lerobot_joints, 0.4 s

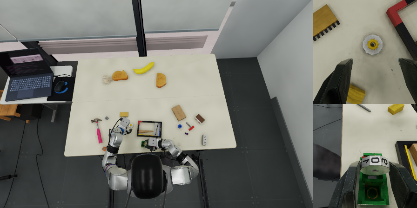R joints -8 -29 34 -19 2 25 46, 181 27 52, 12 87 -49, 99 -14 -2, 33. L joints -29 30 -14 -13 11 79 -53, 300 147 54, 40 -30 -86, -60 -80 1, 57. Camera 68 -35 1104, 35 -2 -94, -7 -100 0
{"right_j1.pos": -8.4, "right_j2.pos": -29.2, "right_j3.pos": 34.1, "right_j4.pos": -19.1, "right_j5.pos": 1.8, "right_j6.pos": 25.1, "right_j7.pos": 46.4, "right_grip.pos": 41, "left_j1.pos": -28.9, "left_j2.pos": 30.0, "left_j3.pos": -14.2, "left_j4.pos": -13.1, "left_j5.pos": 11.0, "left_j6.pos": 79.3, "left_j7.pos": -53.0, "left_grip.pos": 69}

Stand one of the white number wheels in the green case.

{"right_j1.pos": -9.6, "right_j2.pos": -28.4, "right_j3.pos": 33.6, "right_j4.pos": -16.4, "right_j5.pos": 3.1, "right_j6.pos": 25.6, "right_j7.pos": 47.9, "right_grip.pos": 26, "left_j1.pos": -28.9, "left_j2.pos": 30.0, "left_j3.pos": -14.2, "left_j4.pos": -13.1, "left_j5.pos": 11.0, "left_j6.pos": 79.3, "left_j7.pos": -53.0, "left_grip.pos": 71}
